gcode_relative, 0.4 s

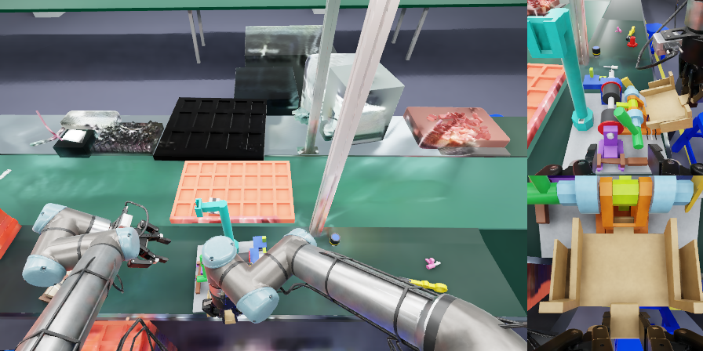R 187 121 103, -16 -2 -99, 14 -99 0, 31. L 333 326 203, 11 -74 -67, -99 -14 0, 56. Camera -59 10 974, 68 4 -73, 5 -100 0

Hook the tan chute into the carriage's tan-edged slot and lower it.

T1 G91 G1 X-3.4 Y0.0 Z-10.1 A0.9 B-5.3 C-0.1 S0.2
T2 G91 G1 X0.0 Y0.0 Z0.0 A0.0 B0.0 C0.0 S55.6
